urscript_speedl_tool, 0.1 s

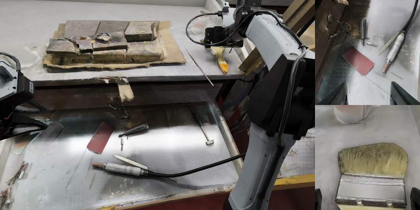R 273 374 591, -3 72 70, 99 -5 9, 92. L -233 359 203, 65 71 27, 39 -1 -92, 45. Camera 622, 8 81 58, 99 -10 0

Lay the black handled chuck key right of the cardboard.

speedl(in_tool([-0.019, -0.074, -0.039, 0.28, 0.38, -0.51]), a=5) # right
rq_move(14) # right
speedl(in_tool([0.000, 0.000, 0.000, 0.00, 0.00, 0.00]), a=5) # left
rq_move(137) # left
